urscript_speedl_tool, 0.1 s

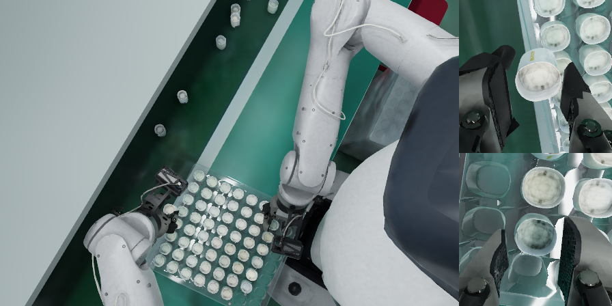R 120 951 -22, -18 86 -47, -96 -5 26, 34. L -149 881 18, 20 94 28, 81 0 -58, 28. Camera 1011, 0 98 18, 100 0 0

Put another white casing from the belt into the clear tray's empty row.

speedl(in_tool([-0.026, 0.202, -0.117, -0.15, -0.05, 0.39]), a=5) # right
rq_move(185) # right
speedl(in_tool([-0.206, 0.085, -0.077, 0.01, -0.05, -0.03]), a=5) # left
rq_move(255) # left
